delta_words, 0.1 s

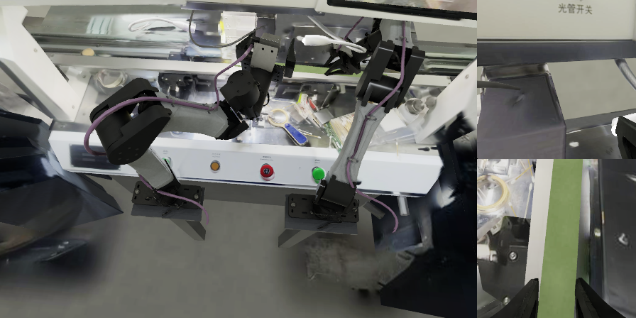R 295 702 624, -64 76 6, 3 -5 100, 26. L 83 491 526, 32 -25 92, 95 1 -32, 90. Camera 826, 0 92 40, 100 0 0

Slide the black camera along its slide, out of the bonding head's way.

R left 5 down 1 near 7 tipnear 1 ccw 2 close 26 L right 0
